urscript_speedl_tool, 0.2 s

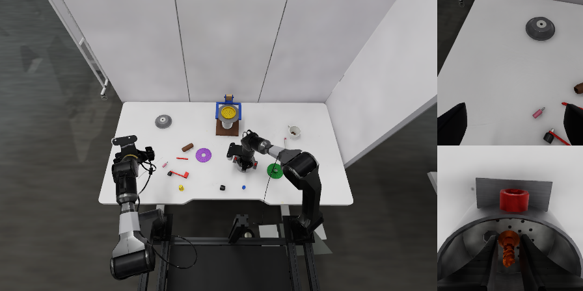R 138 1010 446, 0 100 -1, 28 1 96, 18. L -316 796 394, -17 74 65, 97 1 24, 84. Camera 1043, 1 88 47, 100 -1 0

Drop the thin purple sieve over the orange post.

speedl(in_tool([0.001, 0.001, -0.009, 0.00, -0.01, -0.01]), a=5) # right
rq_move(194) # right
speedl(in_tool([0.000, 0.000, 0.000, 0.00, 0.00, 0.00]), a=5) # left
rq_move(39) # left
